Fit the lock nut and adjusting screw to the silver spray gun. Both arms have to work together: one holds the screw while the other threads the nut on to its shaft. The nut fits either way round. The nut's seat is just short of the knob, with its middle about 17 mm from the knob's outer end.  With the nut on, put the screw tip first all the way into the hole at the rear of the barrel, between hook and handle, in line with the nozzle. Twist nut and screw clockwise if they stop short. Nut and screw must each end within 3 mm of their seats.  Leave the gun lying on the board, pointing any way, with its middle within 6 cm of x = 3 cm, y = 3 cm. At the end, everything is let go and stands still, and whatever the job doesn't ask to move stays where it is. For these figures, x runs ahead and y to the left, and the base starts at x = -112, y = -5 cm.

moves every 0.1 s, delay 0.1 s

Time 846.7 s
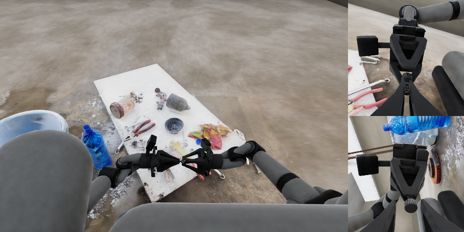C545 R509643333400499501499598483029e581595274 L507644333600500499499474403005e437595261

R500503500500500499470
R499501500500500500484
R499501499500500500487
R499501500500500500487
R499501499500500500487
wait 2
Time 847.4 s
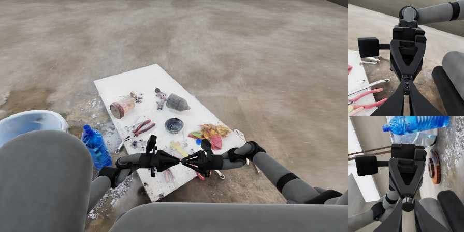C545 R509644333400500501500598482013e581595274 L507644333600500499499474403006e437595261

hold
hold
L500501500500500500521
L500501500500500500521
L500501500500500500517
hold
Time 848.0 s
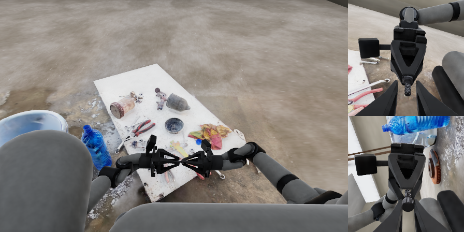C545 R509644333400500501500598482013e581595274 L507644333600500499499474403025e436594261

hold
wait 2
L485501500499499503500
L470502500498498507500
R500501501511500500490 L462506500496496518500
R500501500522500500490 L465511500494494526500
